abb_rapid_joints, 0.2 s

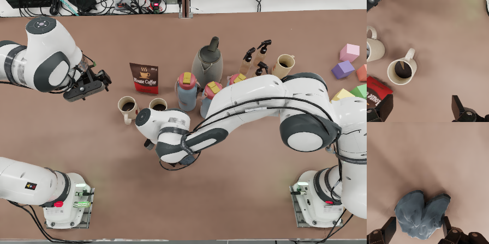R joints 53 45 24 -93 -14 111 21, 142 27 17, -18 -37 -91, 88 -47 2, 71. L joints -15 -31 -13 -150 -7 120 135, 332 358 263, 1 1 -100, -39 92 0, 85. Camera -89 8 1036, 36 2 -93, -1 -100 -2
T_ROB_R: MoveAbsJ [53.3,45.3,24.1,-92.7,-14.5,111.1,21.4], vmax, fine, tool0;
T_ROB_R: g_MoveTo 71.0;
T_ROB_L: MoveAbsJ [-15.0,-31.3,-12.7,-150.4,-7.3,120.2,134.5], vmax, fine, tool0;
T_ROB_L: g_MoveTo 85.1;

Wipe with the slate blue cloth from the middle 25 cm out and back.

T_ROB_R: MoveAbsJ [53.3,45.3,24.1,-92.6,-14.5,111.0,21.4], vmax, fine, tool0;
T_ROB_R: g_MoveTo 30.5;
T_ROB_L: g_MoveTo 86.0;
